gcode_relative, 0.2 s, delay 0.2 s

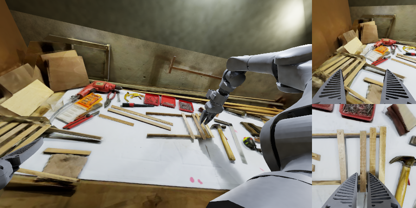R 413 -612 88, 0 0 -100, -28 -96 0, 26. L 381 239 208, 87 0 -50, 0 -100 0, 119. Base. Head -26 41. Camera 51 -1 617, 67 -42 -61, -37 -90 21

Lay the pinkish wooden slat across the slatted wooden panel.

T1 G91 G1 X-3.6 Y1.5 Z9.0 A0.1 B0.7 C1.2 S36.2
